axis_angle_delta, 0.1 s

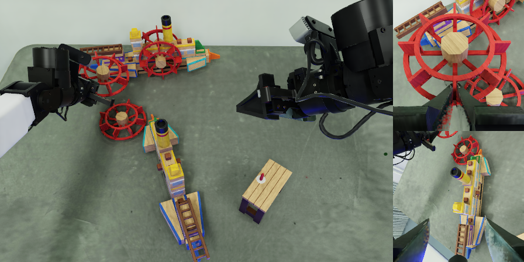R 311 -99 343, 31 66 -69, 40 -75 -53, 56. L 532 252 158, 74 -8 -67, -30 -92 -23, 3. Camera 5 -8 708, 58 0 -81, 1 -100 0

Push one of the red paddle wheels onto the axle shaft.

right position: 2.3 1.3 -0.6; rotation: 0.12 0.90 -0.43 11.7; gripper: 5.7
left position: -1.0 -2.2 3.0; rotation: 0.69 -0.71 -0.17 5.0; gripper: 0.0
